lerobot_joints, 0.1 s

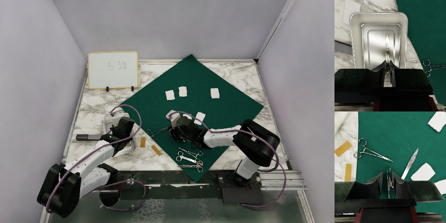R joints 53 96 37 20 5 4, 244 2 21, 53 56 -63, 73 -69 0, 30. L joints -27 59 22 -19 -28 -34, 225 261 33, 64 20 -74, 29 -96 -1, 13. Camera -154 41 950, 49 -1 -87, -2 -100 0
{"right_j1.pos": 53.5, "right_j2.pos": 96.1, "right_j3.pos": 36.9, "right_j4.pos": 20.4, "right_j5.pos": 5.3, "right_j6.pos": 4.0, "right_grip.pos": 35, "left_j1.pos": -27.0, "left_j2.pos": 58.8, "left_j3.pos": 21.9, "left_j4.pos": -19.0, "left_j5.pos": -27.5, "left_j6.pos": -34.3, "left_grip.pos": 15}

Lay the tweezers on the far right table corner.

{"right_j1.pos": 53.5, "right_j2.pos": 95.4, "right_j3.pos": 36.8, "right_j4.pos": 17.7, "right_j5.pos": 5.3, "right_j6.pos": 4.0, "right_grip.pos": 21, "left_j1.pos": -27.2, "left_j2.pos": 59.6, "left_j3.pos": 21.1, "left_j4.pos": -17.9, "left_j5.pos": -27.7, "left_j6.pos": -34.7, "left_grip.pos": 0}
